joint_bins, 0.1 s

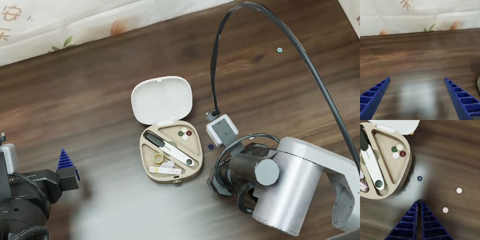R joints -18 -31 40 -115 -13 79 -53, 343 -119 25, 45 12 -89, 26 -96 0, 9. L joints 4 8 0 -120 14 53 95, 439 218 115, 81 -13 -57, -14 -99 2, 103. Camera 153 38 881, 34 -11 -94, -31 -95 0

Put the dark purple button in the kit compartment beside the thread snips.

129 128 128 128 128 128 128 7 128 128 128 128 128 128 128 255
